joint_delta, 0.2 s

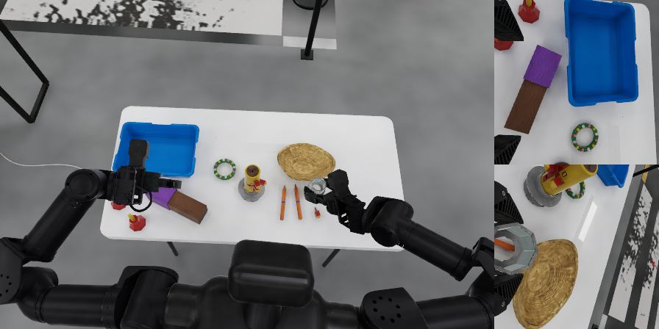R joints -66 -79 86 -132 -89 24 -26, 452 -175 197, 60 38 -71, 52 -85 -1, 64. L joints 19 79 33 -125 152 60 74, 377 342 287, 37 -1 -93, -2 -100 0, 108. Camera -26 35 1298, 44 3 -90, 9 -100 1

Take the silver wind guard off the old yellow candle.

R513467511511543485556486
